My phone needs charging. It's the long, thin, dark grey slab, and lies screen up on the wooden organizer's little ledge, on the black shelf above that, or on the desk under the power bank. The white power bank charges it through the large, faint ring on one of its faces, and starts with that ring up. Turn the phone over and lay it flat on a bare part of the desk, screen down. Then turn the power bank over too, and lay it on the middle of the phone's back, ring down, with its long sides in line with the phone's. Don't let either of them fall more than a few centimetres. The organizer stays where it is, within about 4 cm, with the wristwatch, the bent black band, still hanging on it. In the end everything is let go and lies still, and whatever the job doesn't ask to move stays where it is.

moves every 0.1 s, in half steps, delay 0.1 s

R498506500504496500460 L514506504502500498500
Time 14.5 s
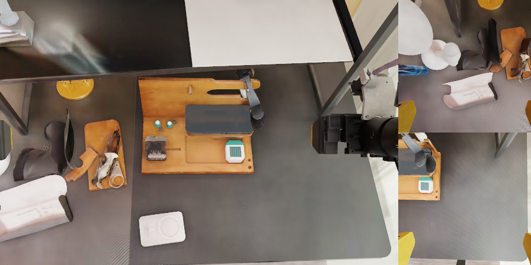C563 R569649330496589545600499510094 L415645319497588547600501504094

R494510499506494499460 L527512507504502498500
R490516499514486498462 L551518512508502497500
R484512496523480496479 L567516514513502495500
R479510492523476496491 L567516512513500495500
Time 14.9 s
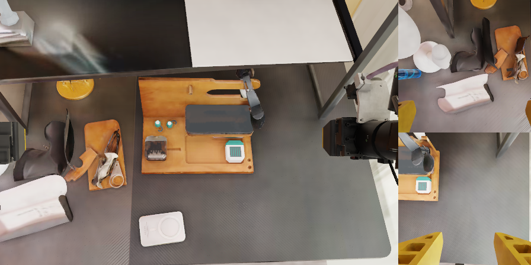C563 R569654331496588547599498512039 L421649321500588548600500500094

R477514491522474498500 L567518512511498495500
R476518495524474499500 L567522514511496493500
R475520493524472499500 L571524516511496493500
R481510494518478498500 L547514509509492495500
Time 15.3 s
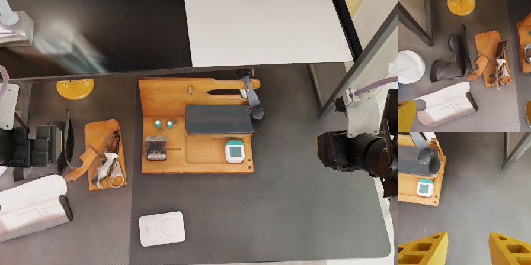C563 R566659330492583556597494522034 L434654324505585553600498494094

R481508494518478498500 L545514509509492495500
R480512498522476498500 L553514514513494495500
R478518496524474499500 L569520516513496493500
R483510494520478498500 L547514509509494495500
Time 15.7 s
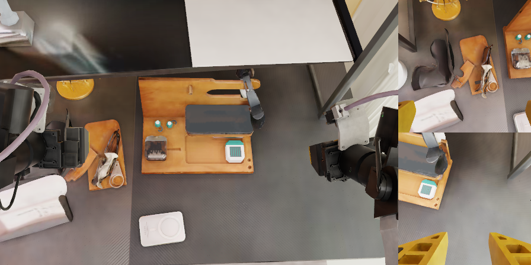C563 R564663329488578562595490531034 L445658326508583556600496492094

R480510496520476498500 L545514511509494495500
R478512498522474498500 L552518518513496495500
R476518495524472499500 L568526520511498495500
R478508496520478498500 L547524513506496497500
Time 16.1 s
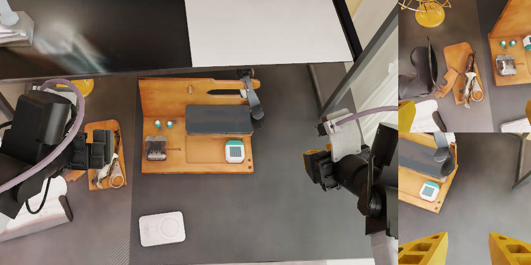C563 R562668328482572568591486539034 L455661329511579561599494490094

R478508496520476498500 L547526515506496497500
R478510498522476498500 L554524518509496495500
R474518495525472497500 L570530520509498495500
R479510494520476498500 L549526514506496497500
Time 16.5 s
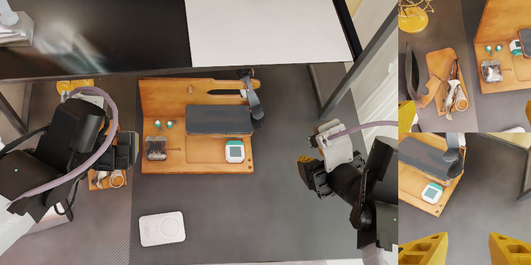C563 R560672328477565572587480546034 L465666331515576564599492487094

R479510494520476498500 L547524513506496497500
R478510498522474498500 L554522518510498497500
R474516495525472497500 L570530522511500495500
R478508496520476498500 L547528513
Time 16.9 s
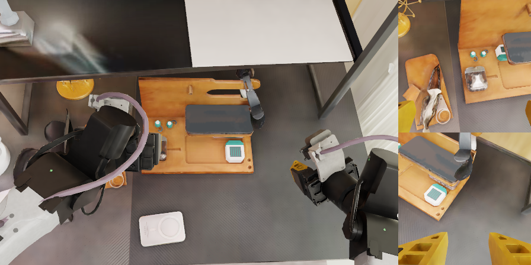C563 R557676327470559575581475552034 L476670334518572567598490485094

R477510493520476498500 L547528513504496498500
R476510495524474499500 L556522518508498497500
R475518493525472497500 L572530520511500495500
R479510494520478498500 L551524514508498497500
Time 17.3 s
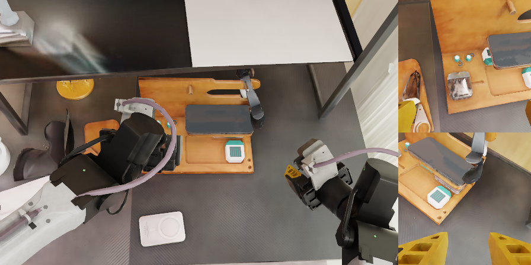C563 R555681326463553577575468558034 L486675336521569569598488483094

R479508494520478498500 L549526514506498499500
R479506494522476498500 L554526518508498497500
R479512494522476498500 L568530522510500497500
R481506494516480500500 L550520518508500497500
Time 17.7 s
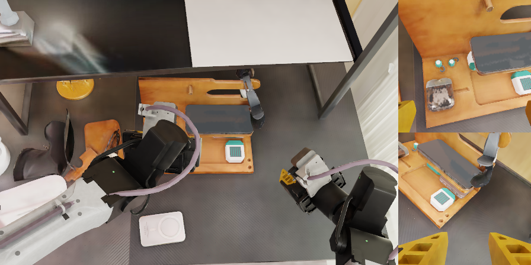C563 R553685326457546578569462561034 L496681338523566571597488480094

R483504494512482499500 L540514521508498497500
R486498496512486499500 L535508526509498495500
R490498497510488499500 L537512526507498495500
R491498495508490501500 L534508524506500497500
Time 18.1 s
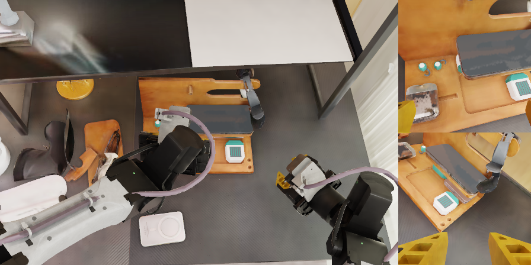C563 R551686325452542577565457563034 L502687341524565573597488479094

R492496497508492501500 L532496522509498495500
R494496497508492501500 L530484521509498493500
R496494498506494501500 L526482521509498495500
R496494498504494500500 L524484523507498495500
